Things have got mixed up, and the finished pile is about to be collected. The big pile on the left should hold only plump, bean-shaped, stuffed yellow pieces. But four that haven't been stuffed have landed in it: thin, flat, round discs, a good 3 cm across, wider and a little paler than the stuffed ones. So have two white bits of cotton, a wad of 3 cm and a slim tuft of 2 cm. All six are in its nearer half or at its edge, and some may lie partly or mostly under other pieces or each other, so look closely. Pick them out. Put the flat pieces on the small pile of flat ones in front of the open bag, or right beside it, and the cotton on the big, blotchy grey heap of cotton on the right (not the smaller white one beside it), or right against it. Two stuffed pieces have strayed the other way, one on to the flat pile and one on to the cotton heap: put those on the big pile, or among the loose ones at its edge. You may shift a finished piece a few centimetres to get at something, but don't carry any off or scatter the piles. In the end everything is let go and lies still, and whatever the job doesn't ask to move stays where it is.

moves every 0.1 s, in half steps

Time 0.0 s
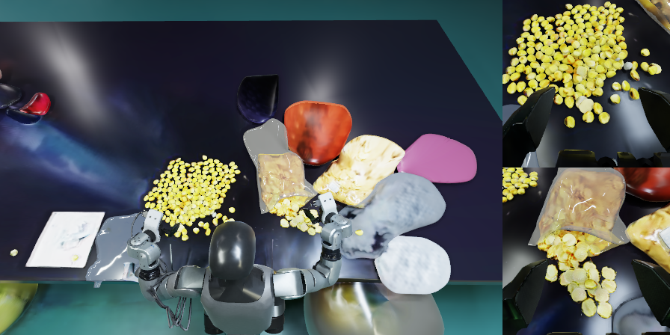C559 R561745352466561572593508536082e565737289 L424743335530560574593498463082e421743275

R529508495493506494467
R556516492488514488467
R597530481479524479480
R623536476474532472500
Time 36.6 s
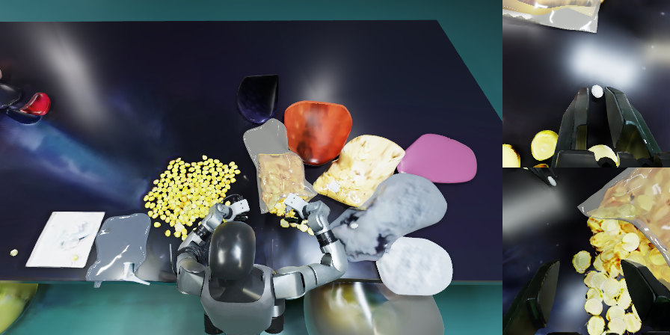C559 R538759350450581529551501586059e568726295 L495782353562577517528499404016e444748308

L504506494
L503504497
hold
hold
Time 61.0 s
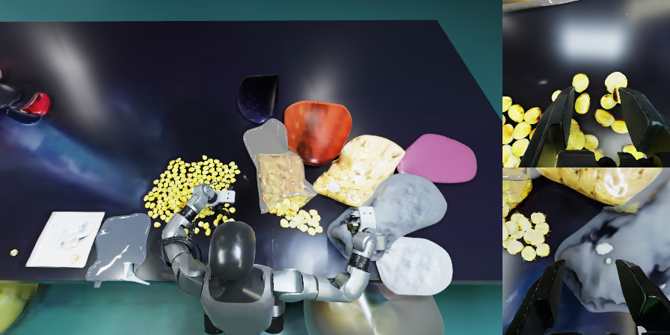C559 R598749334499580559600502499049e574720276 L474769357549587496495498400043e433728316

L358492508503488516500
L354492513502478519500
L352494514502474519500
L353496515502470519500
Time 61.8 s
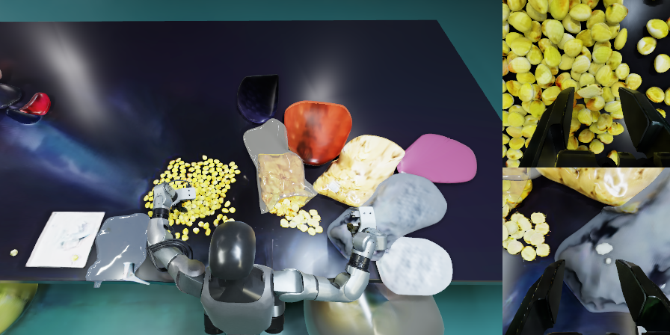C559 R598749334499580559600502499049e574720276 L430770359529596505519499402043e425723311

L467492504503492501500
L487492501
L491490504
L494490505
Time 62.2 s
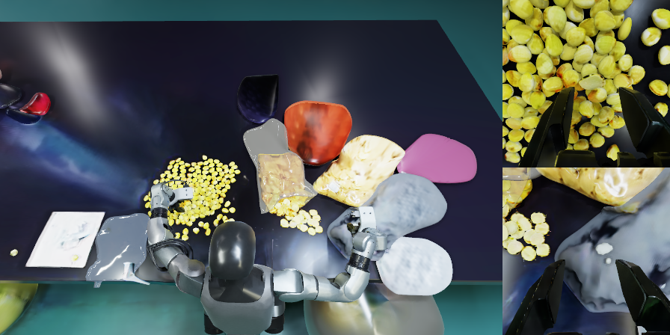C559 R598749334499580559600502499049e574720276 L428770359528596505520499402043e425723311

L491490504
L495494503
L496496502
L496496502
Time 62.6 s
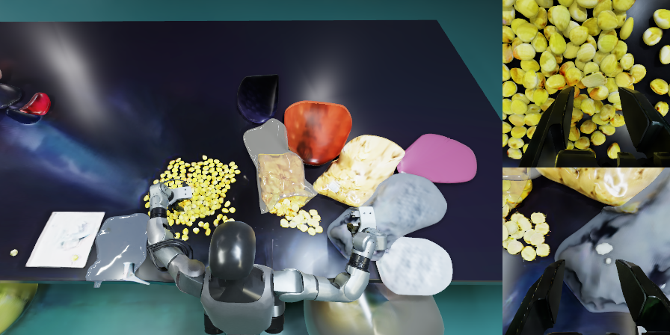C559 R598749334499580559600502498049e574720276 L427769360529596506522500402043e425723311

hold
hold
hold
hold
L502514499500488500500
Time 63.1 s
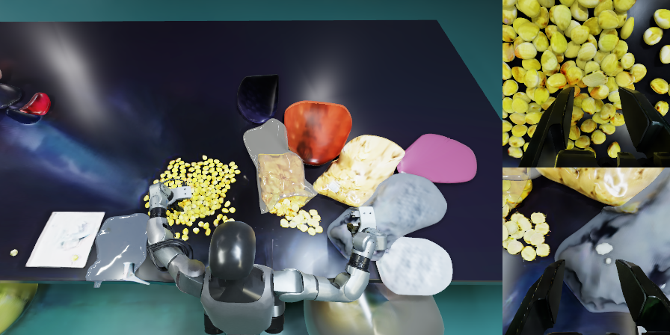C559 R598749334499580559600502498049e574720276 L427769360529596507522500403043e425723311

L502528499498478501500
L504538498498470501500
L507538501501468497500
L510534502501476497500
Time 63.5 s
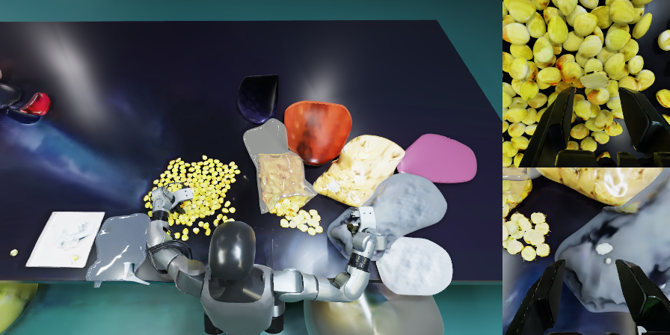C559 R598749334499580559600502499049e574720276 L427776360526596510538500407043e424725309

L508528503501486497500
L510526502
L507528501
L504520500
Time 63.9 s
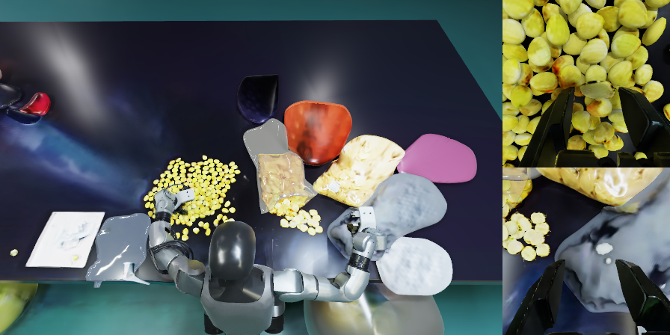C559 R598749334499580559600502499049e574720276 L428780360526596512541500409043e425727310

L502512499
L501506497500500500480
L501506497498500501480
L503504497498500501489
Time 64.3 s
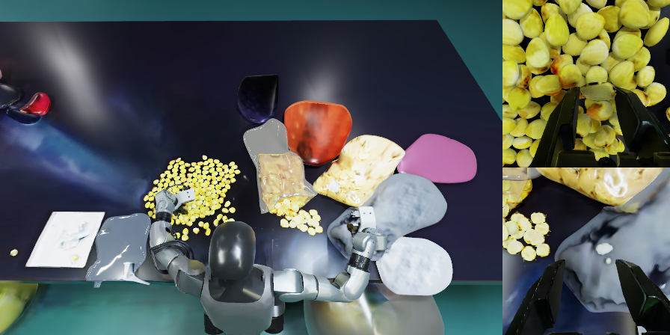C559 R598749334499580559600502498049e574720276 L428780360526596512541500409033e426728310

L501504497498500501490
L501504497500500500491
L499504498500500500491
L499478498
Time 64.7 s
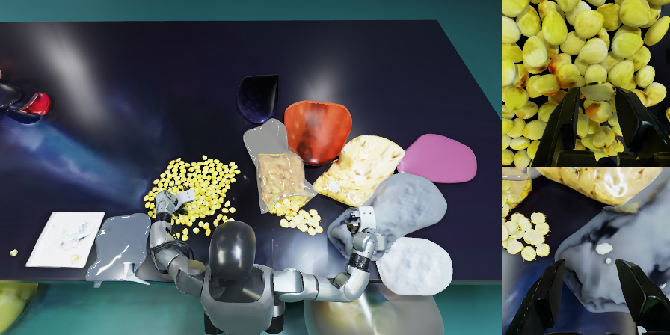C559 R598749334499580559600502498049e574720276 L428780360526596512542500409032e425727310

L500450500
L505430502
L509426505
L508452503
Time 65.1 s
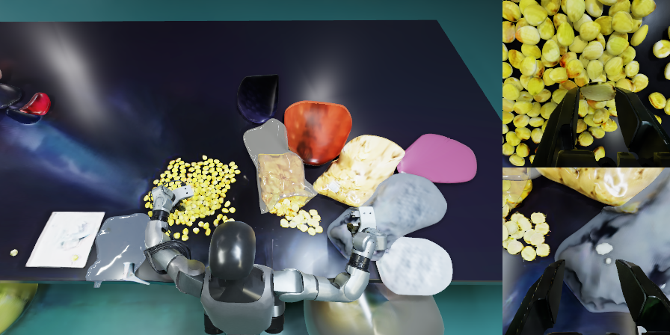C559 R598749334499580559600502498049e574720276 L427770360525596512541500409032e423723309

L507478501
L504494500
L501494502
L501494502
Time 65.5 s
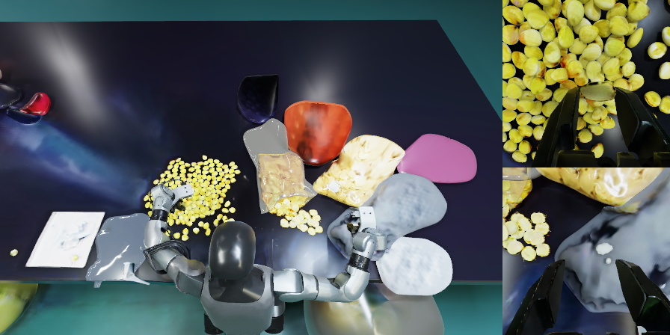C559 R598749334499580559600502498049e574720276 L428769360525596511541500409032e423723308

L503496501
L501496502
L501498502
hold
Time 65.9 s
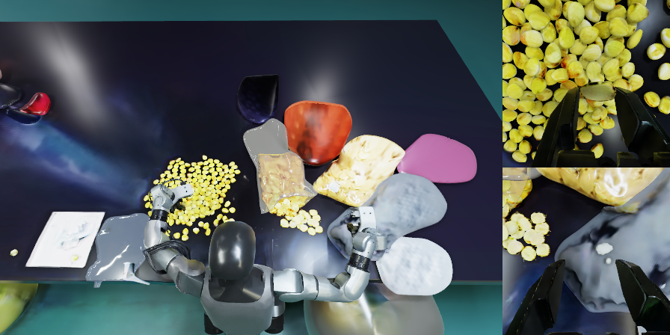C559 R598749334499580559600502499049e574720276 L428768360526596512542500409032e423723308

hold
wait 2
L529498500503502492490
L555498499506504484490
L597496495511506471490
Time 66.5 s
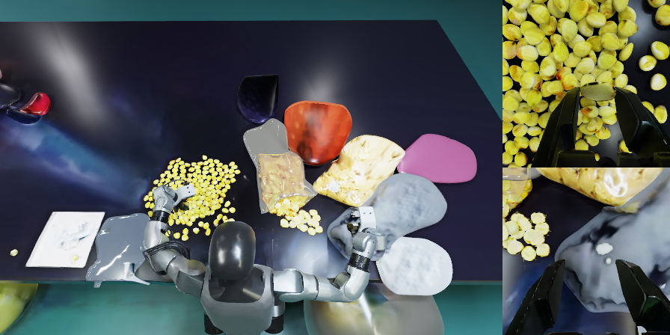C559 R598749334499580559600502498049e574720276 L434768360532594513540499408032e422724307

L621492494514506463490
L642488493516506455490
L650484496517506452490
L653484497516508457490
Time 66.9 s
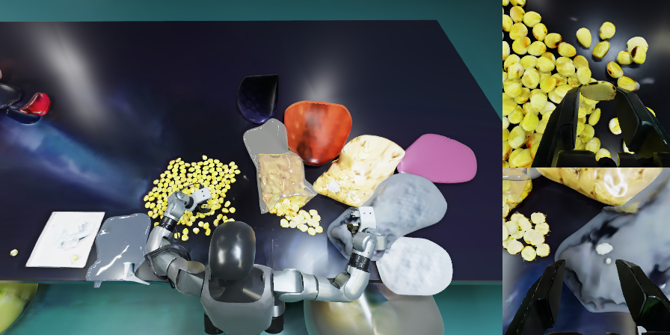C559 R598749334499580559600502498049e574720276 L458768358556581519535497407032e423730305

L649484499515508462490
L645490499511506471490
L642496498509506476490
L640498497507506481490
